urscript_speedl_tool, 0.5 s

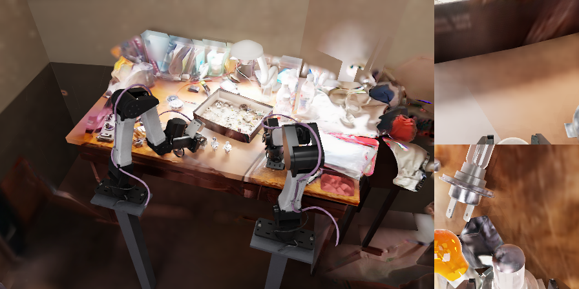R 245 987 937, 25 90 36, -27 42 -86, 31. L -65 992 1095, 67 42 61, 68 -1 -74, 16. Camera 1038, 0 68 73, 100 0 0

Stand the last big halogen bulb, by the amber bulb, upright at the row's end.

speedl(in_tool([-0.001, -0.001, 0.029, 0.00, -0.01, -0.01]), a=5) # right
rq_move(166) # right
speedl(in_tool([0.000, -0.001, 0.000, 0.00, 0.00, 0.00]), a=5) # left
rq_move(229) # left
